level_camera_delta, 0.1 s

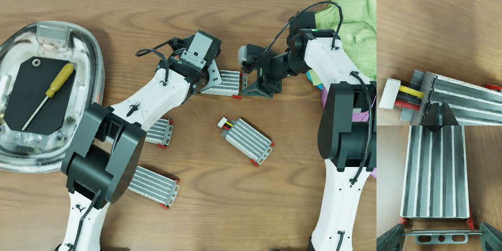R 155 876 433, -67 74 5, 8 1 100, 64. L 48 859 435, 24 86 46, 90 -37 22, 3. Camera 906, 1 94 33, 100 -1 0

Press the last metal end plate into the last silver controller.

R497499498499499501486 L496509495497500502501
